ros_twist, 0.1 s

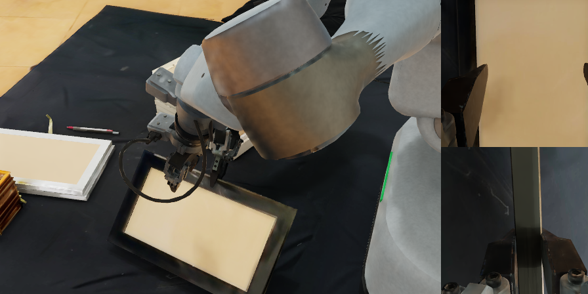R 369 104 167, 2 72 -69, 13 68 72, 14. L 399 194 241, 28 -23 -93, -18 -97 19, 56. Camera 62 885 893, 28 -75 -60, -94 -35 0

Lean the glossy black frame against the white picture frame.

right_twist: {linear: {x: 0.001, y: -0.001, z: -0.003}, angular: {x: 0.00, y: 0.00, z: 0.00}}
right_gripper: {position: 0.000}
left_twist: {linear: {x: 0.070, y: 0.041, z: 0.025}, angular: {x: 0.01, y: 0.04, z: 0.05}}
left_gripper: {position: 0.056}
